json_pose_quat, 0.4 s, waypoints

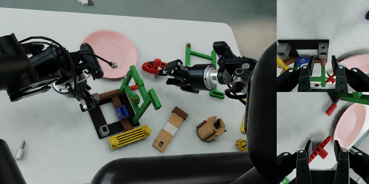R 435 -170 89, 44 45 -77, 34 72 61, 45. L 389 70 63, 14 -48 -87, 96 27 1, 42. Camera 3 203 857, 42 -30 -85, -15 -95 27
{"right": {"position": [0.435, -0.170, 0.089], "rotation": [0.167, 0.238, 0.911, 0.292], "gripper": 0.045}, "left": {"position": [0.389, 0.070, 0.063], "rotation": [0.208, 0.585, 0.769, -0.154], "gripper": 0.042}}

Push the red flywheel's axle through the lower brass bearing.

{"right": {"position": [0.481, -0.196, 0.109], "rotation": [0.205, 0.066, 0.963, 0.163], "gripper": 0.046}, "left": {"gripper": 0.043}}
